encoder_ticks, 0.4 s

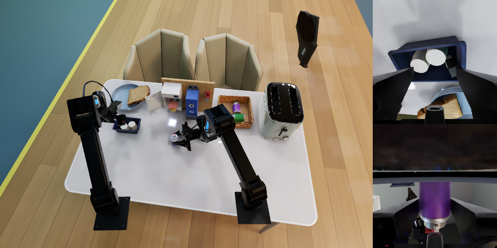R joints 22 164 85 41 -70 -40, 383 39 45, -7 97 -24, -100 -7 1, 47. L joints 15 148 102 -37 17 33, 478 340 93, 16 -22 -96, 36 92 -15, 64. Camera -191 -28 1101, 54 0 -84, -4 -100 -3
2302,3916,3010,2515,1254,1595,47,2223,3732,3213,1622,2243,2428,64

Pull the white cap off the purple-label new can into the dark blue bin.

2302,3930,3021,2535,1249,1609,74,2218,3722,3213,1622,2268,2432,64
